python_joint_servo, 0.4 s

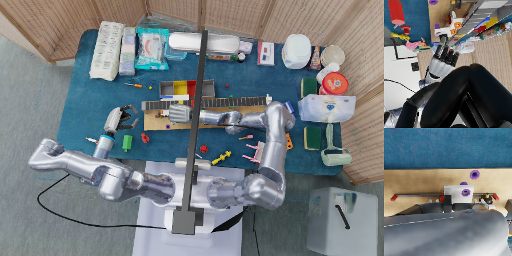R joints 75 -91 14 -84 -98 23 -37, 347 86 93, 18 1 -98, -12 99 -1, 12, tips -9 102 112, -23 122 132, -28 81 85, -45 82 78, -63 85 73. L joints -16 -69 16 -111 83 95 -23, 292 256 205, 33 -91 -26, 94 30 14, 19, tips -5 94 117, 14 117 145, 16 84 79, 34 89 74, 51 87 66. Camera -70 -10 1304, 29 3 -96, 9 -100 0
right.servo_j([1.314, -1.582, 0.246, -1.463, -1.705, 0.395, -0.649])
right.gripper.move(0.012)
right.move_thumb(-0.009, 0.102, 0.112)
right.move_index(-0.023, 0.122, 0.132)
right.move_middle(-0.028, 0.081, 0.085)
right.move_ring(-0.045, 0.082, 0.078)
right.move_little(-0.063, 0.085, 0.073)
left.servo_j([-0.271, -1.199, 0.276, -1.939, 1.447, 1.661, -0.409])
left.gripper.move(0.019)
left.move_thumb(-0.005, 0.094, 0.117)
left.move_index(0.014, 0.117, 0.145)
left.move_middle(0.016, 0.084, 0.079)
left.move_ring(0.034, 0.089, 0.074)
left.move_little(0.051, 0.087, 0.066)

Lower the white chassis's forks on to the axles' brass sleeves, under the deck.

right.servo_j([1.329, -1.616, 0.278, -1.448, -1.667, 0.367, -0.687])
right.gripper.move(0.000)
right.move_thumb(-0.010, 0.102, 0.112)
left.gripper.move(0.025)
left.move_thumb(-0.005, 0.094, 0.116)
left.move_index(0.014, 0.116, 0.145)
